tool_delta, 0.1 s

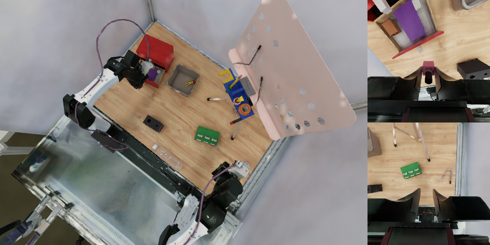R 196 801 -82, 43 67 60, 81 0 -59, 34. L -245 952 374, 27 94 19, 62 -2 -78, 32. Camera 1087, 1 99 15, 100 -1 0

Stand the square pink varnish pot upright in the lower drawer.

R500500500500500500499 L531462498510507482468
